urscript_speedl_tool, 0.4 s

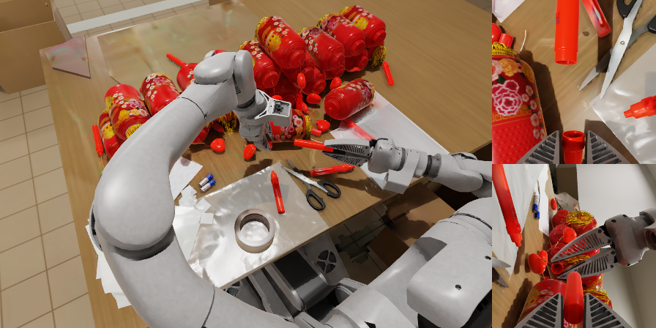R 226 633 512, -96 4 28, -2 -100 7, 20. L 63 665 553, 28 93 23, -20 29 -94, 23. Camera 749, 0 81 58, 100 0 0

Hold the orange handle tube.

speedl(in_tool([-0.001, 0.000, -0.002, 0.00, 0.00, 0.00]), a=5) # right
rq_move(255) # right
speedl(in_tool([0.000, 0.000, 0.000, 0.00, 0.00, 0.00]), a=5) # left
rq_move(255) # left
